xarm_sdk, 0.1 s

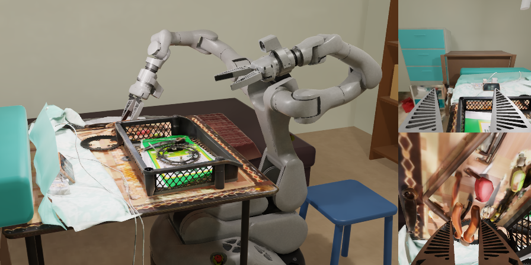R 509 -304 66, 51 17 -85, -29 96 2, 58. L 303 290 361, 97 1 -25, 1 -100 -1, 119. Camera 879 1625 720, -32 -88 -34, -94 34 0
right.set_servo_cartesian([509.3, -304.4, 66.1, 179.0, 32.2, -163.6])
right.set_gripper_position(412)
left.set_servo_cartesian([303.4, 289.6, 360.9, -177.9, -75.6, -1.5])
left.set_gripper_position(844)

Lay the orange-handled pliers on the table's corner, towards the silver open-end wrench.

right.set_servo_cartesian([515.7, -292.8, 72.4, 177.6, 33.4, -165.4])
right.set_gripper_position(123)
